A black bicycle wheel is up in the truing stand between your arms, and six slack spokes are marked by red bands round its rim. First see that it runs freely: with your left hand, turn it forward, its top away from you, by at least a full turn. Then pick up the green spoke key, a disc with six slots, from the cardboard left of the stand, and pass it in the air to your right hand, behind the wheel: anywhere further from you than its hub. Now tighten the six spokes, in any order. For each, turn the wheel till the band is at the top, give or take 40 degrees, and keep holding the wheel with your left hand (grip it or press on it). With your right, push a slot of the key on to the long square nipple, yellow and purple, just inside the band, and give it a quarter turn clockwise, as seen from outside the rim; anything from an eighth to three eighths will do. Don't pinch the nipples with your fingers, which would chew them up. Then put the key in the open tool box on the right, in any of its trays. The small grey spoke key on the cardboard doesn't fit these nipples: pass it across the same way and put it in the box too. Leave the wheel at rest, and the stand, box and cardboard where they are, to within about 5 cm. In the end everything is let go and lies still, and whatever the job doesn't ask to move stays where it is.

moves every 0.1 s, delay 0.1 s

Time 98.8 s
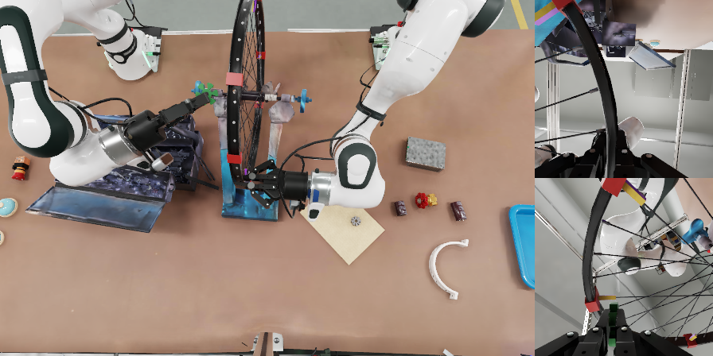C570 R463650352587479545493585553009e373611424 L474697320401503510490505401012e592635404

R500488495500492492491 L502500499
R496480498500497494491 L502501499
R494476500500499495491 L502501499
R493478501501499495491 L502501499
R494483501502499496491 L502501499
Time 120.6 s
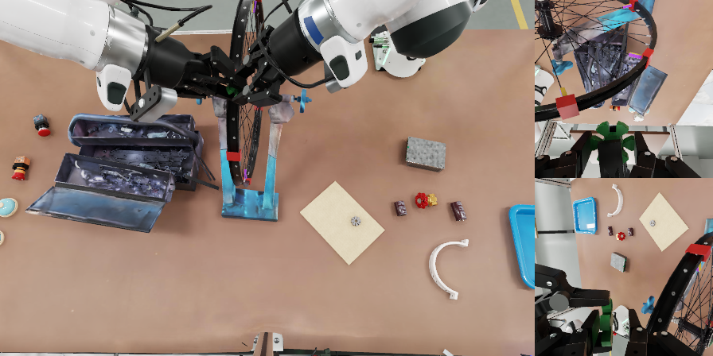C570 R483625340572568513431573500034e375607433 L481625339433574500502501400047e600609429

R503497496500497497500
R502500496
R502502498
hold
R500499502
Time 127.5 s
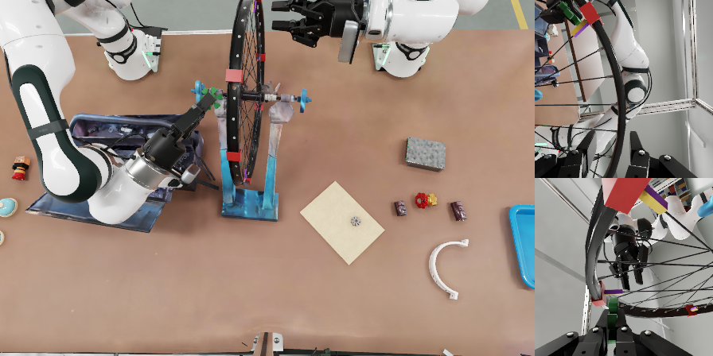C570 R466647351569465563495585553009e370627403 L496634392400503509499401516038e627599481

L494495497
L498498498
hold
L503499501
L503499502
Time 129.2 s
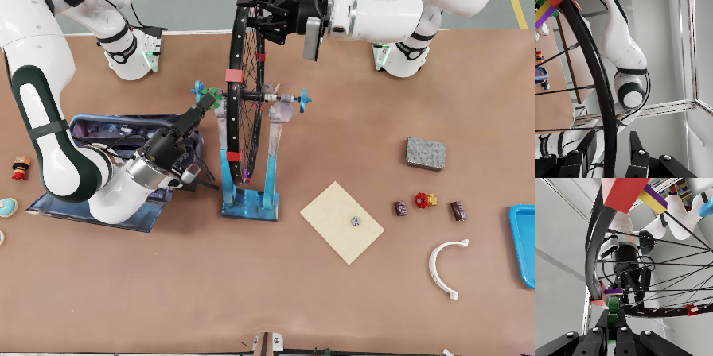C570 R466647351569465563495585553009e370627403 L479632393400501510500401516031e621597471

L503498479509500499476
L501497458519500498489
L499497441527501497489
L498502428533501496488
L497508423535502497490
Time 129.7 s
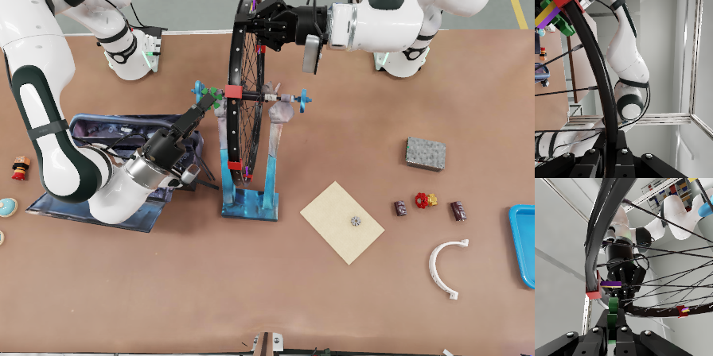C570 R466647351569465563495585553009e370627403 L478632382400501508499400499012e617597465

L496515423535502497490
L497521425535502497490
L497529428535503496490
L498534432535503496490
L498540436535503496490
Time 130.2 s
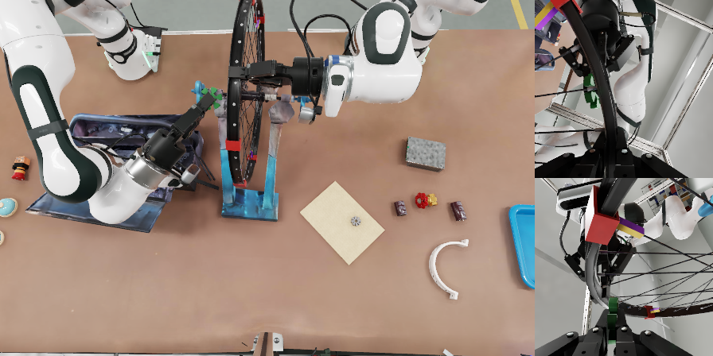C570 R466647351569464563495585553009e370627403 L476638355400501507496410457012e607602444

L499544440535503496490
L500549446535503497490
L500553450535503497490
L501557456535503497490
L502560461535504496490
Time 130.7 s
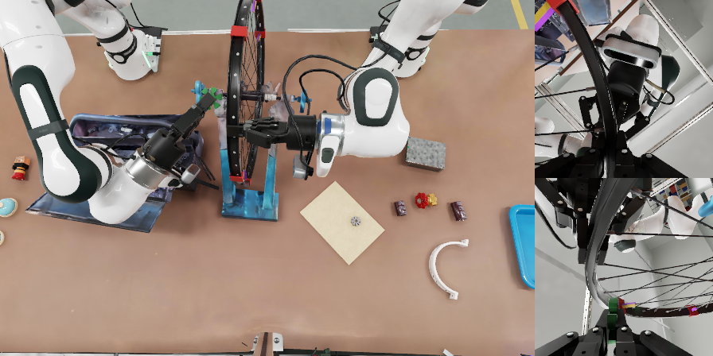C570 R466647351569464563495585553009e370627403 L474656333400501506494437423012e600612424

L502552471530504497490
L503542479525504498490
L504523489516504499490
L504507496509504499490
L504496500504504499490
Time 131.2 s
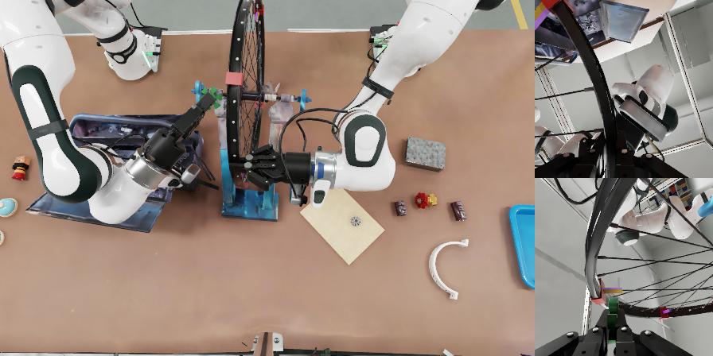C570 R466647351569464563495585553009e370627403 L473676323400501507493465406012e595623411

L505491501502503499490
L505490501502503499490
L505490501502503499490
L505490501502503499490
L505491501502503500490
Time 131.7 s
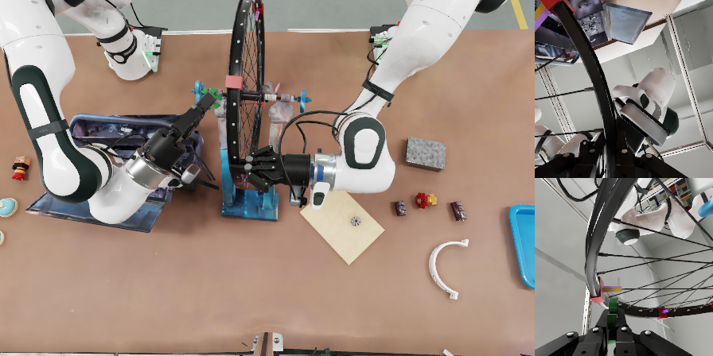C570 R466647351569464563495585553009e370627403 L473676323400502508492467406012e595624411

L504493500
L504496499
L504498498
L504499498
L504500498
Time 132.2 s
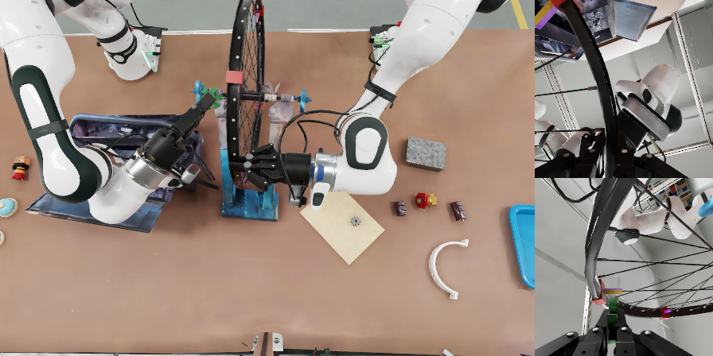C570 R466647351569464563495585553009e370627403 L473674323401502511489468406012e596624411

L504500498
R509498505498500501491 L504500498
R518496510497500501491 L504500498
R523495513497500501491 L504500498
R525494514497501502491 L504500498
R518495510 L504500498
R510497505 L504500498
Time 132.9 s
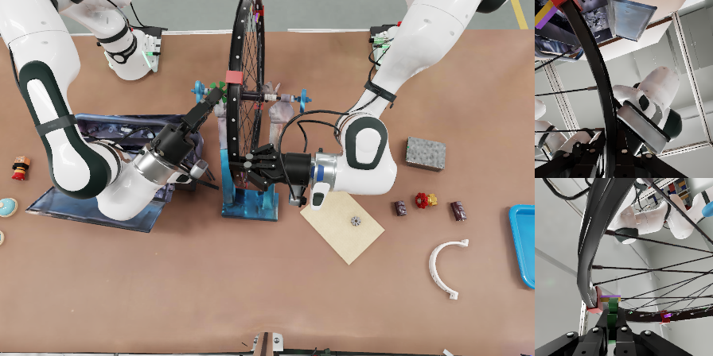C570 R471646354568465565495586551009e371627404 L473674323401502511489468406012e596624411

R504498502 L504500498
L504500498
L504500498
L504500498
L504500498
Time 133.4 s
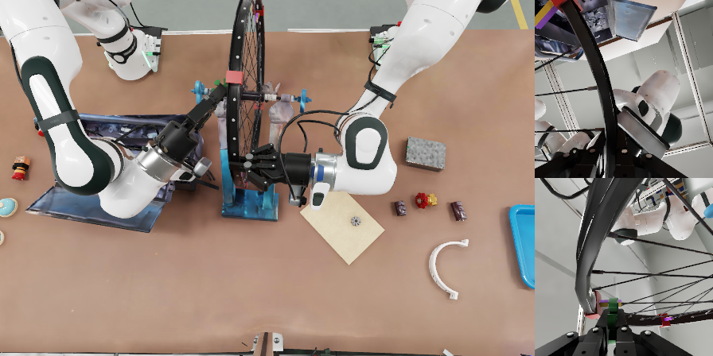C570 R472645355568467565494586550009e372626405 L473674323401502511489468406012e596624411

L504500498
L504500498
L504500498
L504500498
L504500498
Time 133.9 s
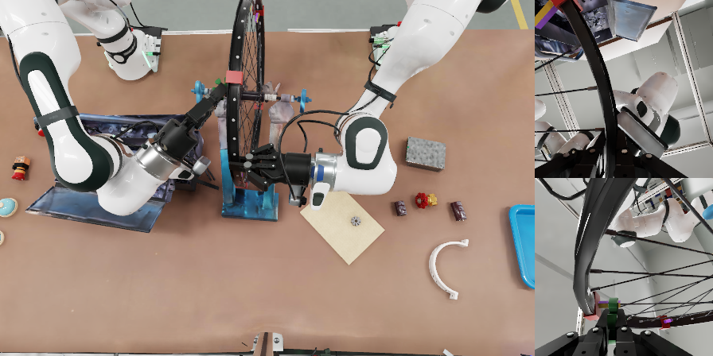C570 R473645356570468564494586550009e372625406 L473674323401502511489468406012e596624411

L504500498
L504500498
L504500498
R505498501 L504500498
R509496504 L504500498
R513495508 L504500498
R517494511 L504500498
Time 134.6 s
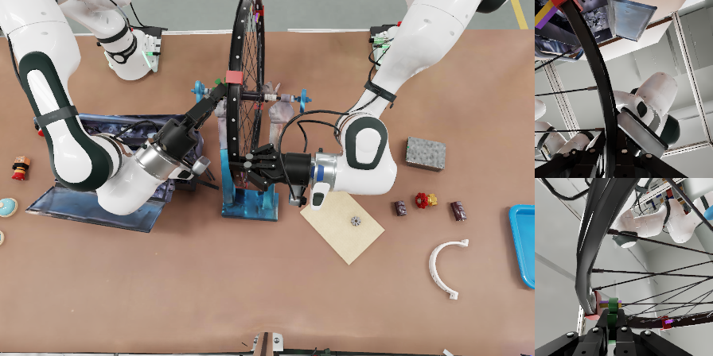C570 R473645356570467564495586550009e372624407 L473674323401502511489468406012e596624411

R515496511 L504500498
R511497508 L504500498
R506498505 L504500498
R504499503 L504500498
R503499502 L504500498
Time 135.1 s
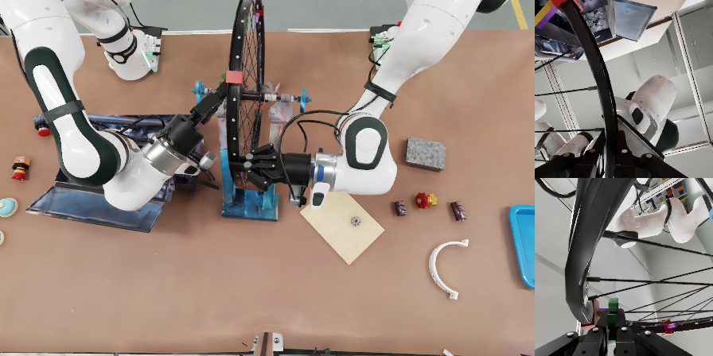C570 R476644358570467564494586550009e373623408 L473674323401502511489468406012e596624410

R503499502 L504500498
R503499502 L504500498
R503499502 L504500498
R503499502 L504500498
R502499502 L504500498
R502499502 L504500498
R502499502 L504500498
R502499501 L504500498
R502499501 L504501498
R502500501 L504501498
R502500501 L504501498
R502497502500506503491 L504501498
R502495504500513507491 L504501498
R503494504499519511491 L504501498
R502493505498523514491 L503501498
R503492505498525515491 L503501498
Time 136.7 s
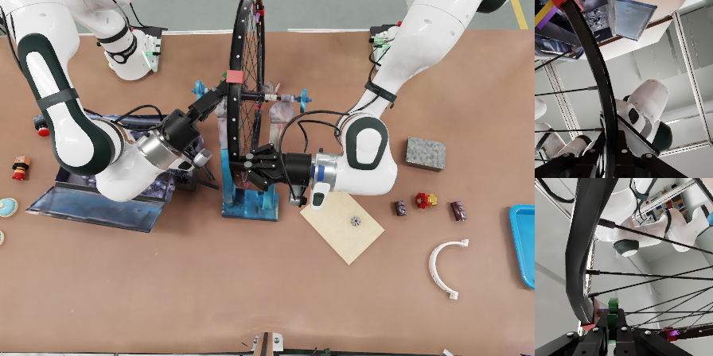C570 R477643358577471557495586551009e371617415 L473674323401501511489468406012e596624410

R503491506498525515491 L503501498
R504491506498525513491 L503501498
R504490506499524513491 L503501498
R505490507500523512491 L503501498
R505490507500522512491 L503501498
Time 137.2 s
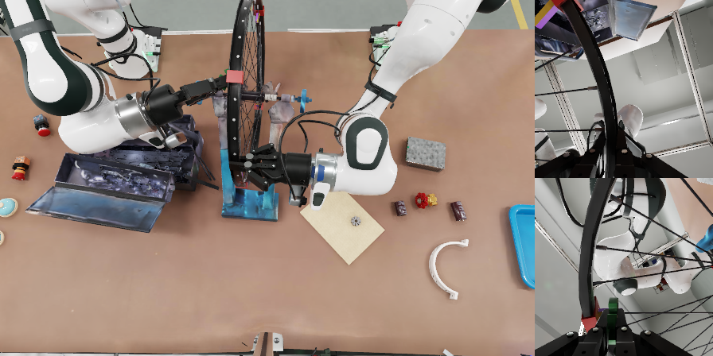C570 R476643359595489530494587549009e367604439 L473674323401501511489468406012e596624410

R505490507500522512491 L503501498
R506490507500522512491 L503501498
R506490507500521512491 L503501498
R507490506500521512491 L503501498
R507491506500520511491 L503501498
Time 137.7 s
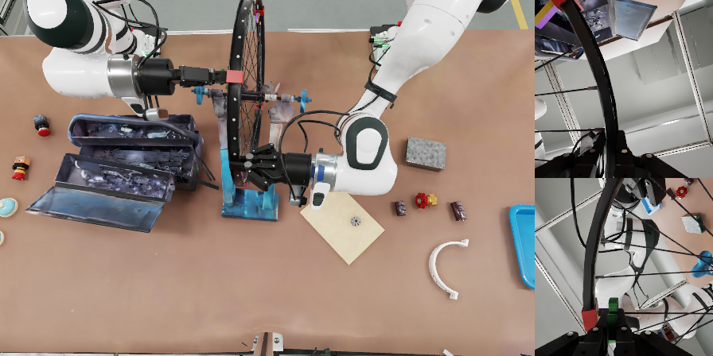C570 R477642359600507500494587549009e364599463 L473674323401501511489468406012e596624410

R508490505500520511491 L503501498
R508490505500519510491 L503501498
R508490504500519510491 L503501498
R509491503500519510491 L503501498
R509491503500519510491 L503501498
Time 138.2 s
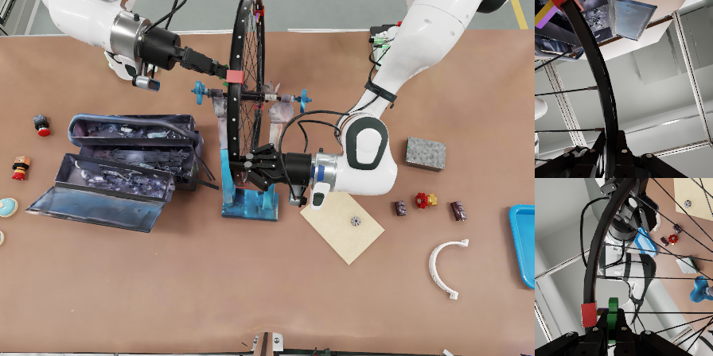C570 R477642360592524470494587549009e363601480 L473674323401501511489468406012e596624410

R508491501500512506491 L503501498
R507490498500505502491 L504501497
R496485501 L504501497
R486480506 L504501497
R476476513501498498491 L504501497
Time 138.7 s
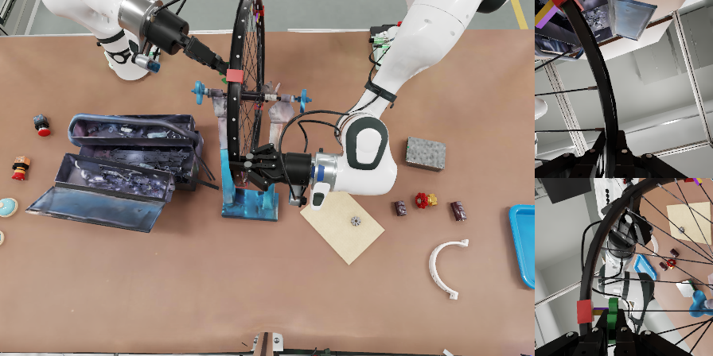C570 R476643362584531456494587550009e363602487 L473674323401501511489468406012e596624410

R468473520 L504501497
R475477519 L504501497
R486482516500496499491 L504501497
R497488511501496500491 L504501497
R503492506501496500491 L504501497
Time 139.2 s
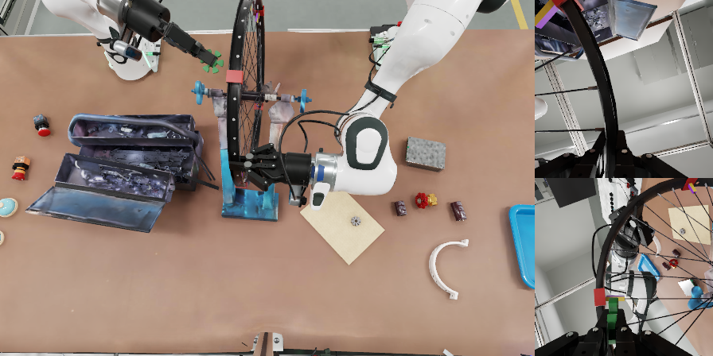C570 R467638366584529454497587549009e359605496 L473674323401501511489468406012e596624410

R505492502502496500491 L504501497
R506492501501495500491 L504501497
R505492499501496500491 L504501497
R504491498 L504501497
R504493498 L504501497
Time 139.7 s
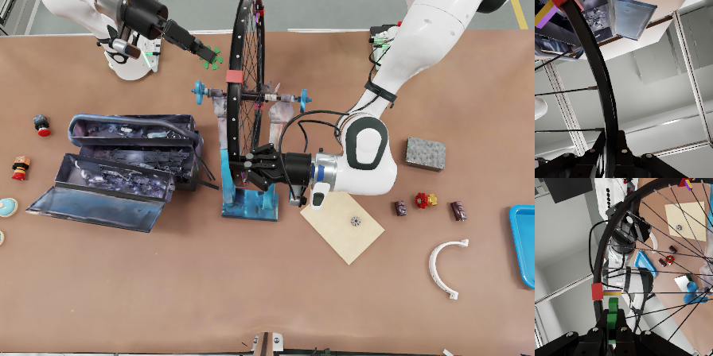C570 R467637367585530457495586550009e358606497 L473674323401501511489468406012e596624410

R505495498 L504501497
R504498498 L504501497
R503501497 L504501497
R502502497 L504501497
R501503497 L504501497
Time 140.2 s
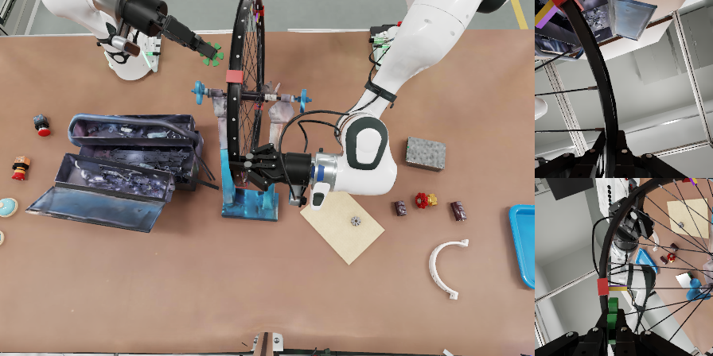C570 R468635368586530458495586550009e358606497 L473674323401501511489468406012e596624410

R501502497 L504501497
R500501498 L504501497
L504501497
L504501497
L504501497
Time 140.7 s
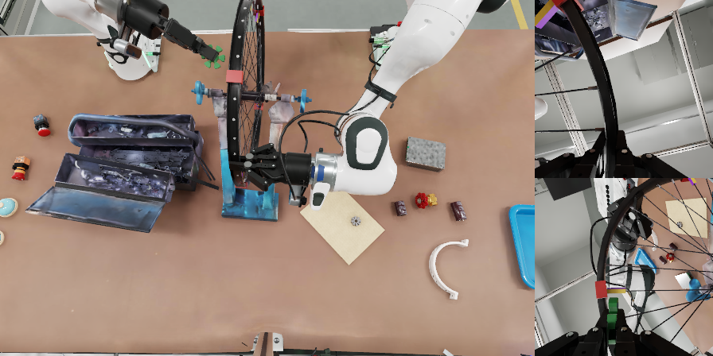C570 R468636367586530459495586551009e358605496 L473674323401501511489468406012e596624410

L504501497
R475501503496495504491 L505501497
R452502507494490507491 L507501497
R431512503490482511491 L515501496500499500526
R418522501487476513491 L523501495500499500526
R414531499486473515491 L544501493500499500526
R417535496485471516491 L561501495500499500518
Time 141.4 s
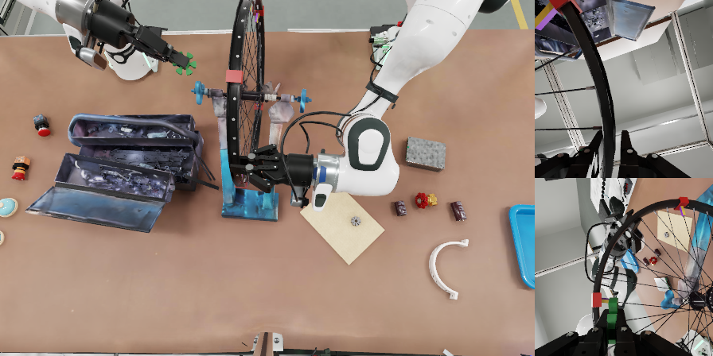C570 R450639364588538472474589539009e354605494 L476673322401501510490468406026e597624410

R422536492485470517491 L575505501499499496506
R427534488485470517491 L582508507499500492500
R430531482485469517491 L583515513499500484500
R430530479486469517491 L582519515499499478500
R430529478486468517491 L580523516499498475500
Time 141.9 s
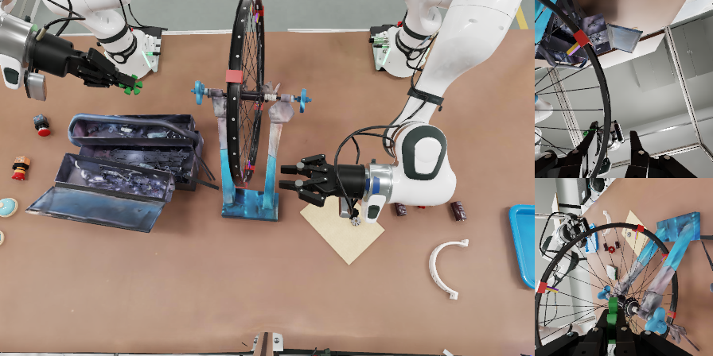C570 R417653361583556494445583505009e352602484 L505675315401509509489469406038e607619412

R429529478486468517491 L579524516499498474500
R429528479486467517491 L578527514499497473500
R428527480486467517491 L578529511499497472500
R428526480486467517491 L576534508498497470500
R428527481486467517491 L574537507498497469500
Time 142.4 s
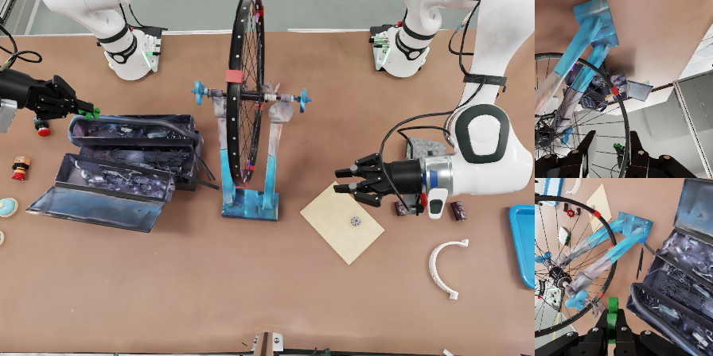C570 R387667353564576511431564465009e353599464 L538683314410543507481475405038e614611421

R430530482486466517491 L568546504498497466500
R432533482486465518491 L562554502498497464500
R439538483486465518491 L546566500498497461507
R446543481485465518491 L531574498499498460507
R460551481484465518491 L513582496499499459511
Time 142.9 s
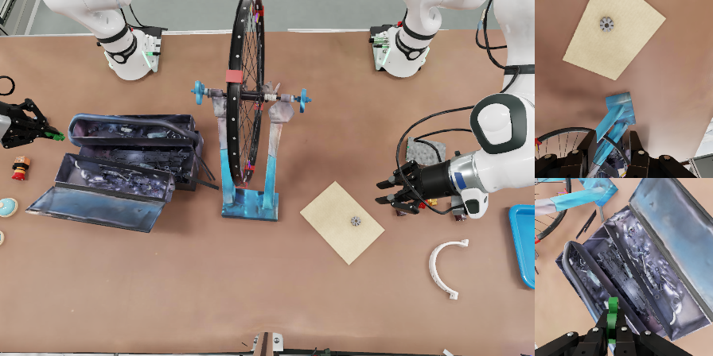C570 R359682344535592516441535427009e354600450 L566701312440580502477485404041e615609424

R471558483484464518491 L502589493499499459505
R485566488484465518491 L496595489499500461508
R494571492485467517491 L494597487499500463505
R501569500489475511491 L495596487499502472505
R504565505493483507491 L496594487499502481500
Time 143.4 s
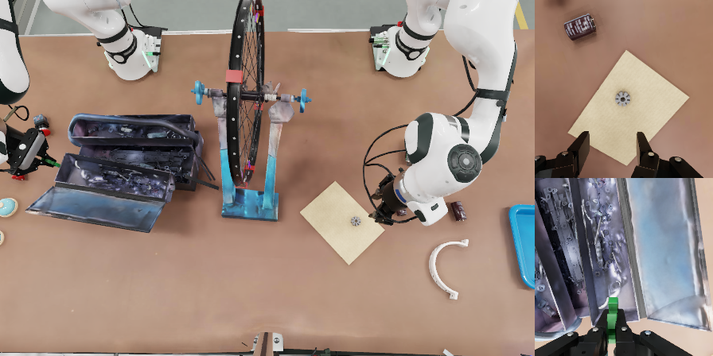C570 R347706334504600504473505404009e356601445 L569731310487599501478498402053e604616417

R503560509497490503491 L498567490499503489500
R502556508499495501491 L501539493499504494500
R503538508 L501514496499504496500
R504521507 L499500499499504497500
R504507506 L497497502499505498500
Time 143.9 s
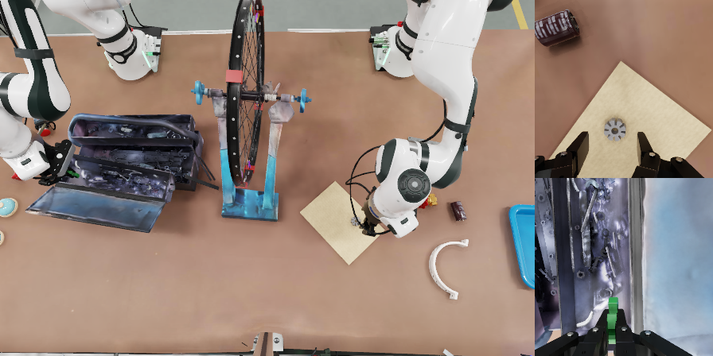C570 R346727335498600501483500401009e357603440 L569752306498600501480500402054e596627408

R505499506 L497499505500505498500
R505497506 L497501507501504498500
R505497506 L498501506501503499500
R504497506 L500502506
R503497507 L502502504
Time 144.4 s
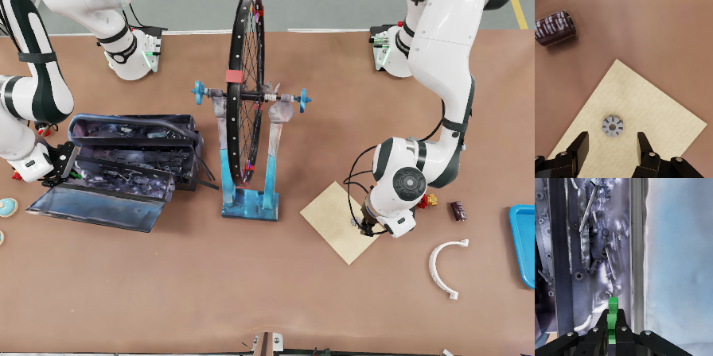C570 R347728335498600501484500401009e357603439 L568751306500600500477500403054e595627408

R502498506 L503502503
R501499504 L503502503
L501501502
hold
R501501498
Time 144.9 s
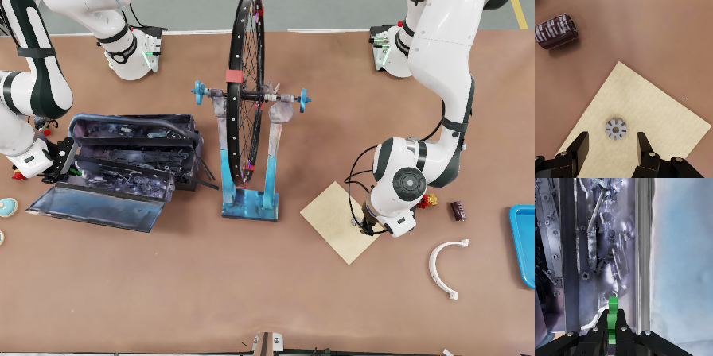C570 R347727337499600500484500401009e357602441 L569752307501600501476501403054e595627408

R501501498
R501501498
R500501498
R500501498
R500501498
R500501498
R500501498
R500501498
R500501498
R500501498
R500501498
R499501498
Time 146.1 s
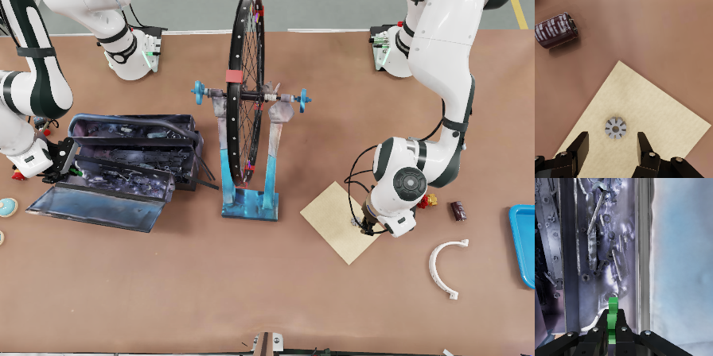C570 R348728337500600500484500401009e357602441 L569752307500600501476501403054e595627408

R499501498
R500512501 L497512502
R501522504 L495524503
R501528505 L494533502
R501532506 L495539499
R501528505 L497541496
R501523505 L498540493
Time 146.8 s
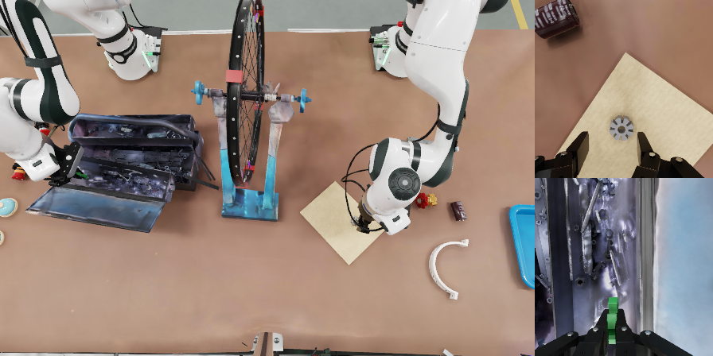C570 R348735337500600500484500401009e358604437 L567758310499600502476501403054e594628408

R501515504 L499530492
R500510504 L499519491
R500505505 L499511490
R500502505 L498506490
R501500505499499499514 L498505490
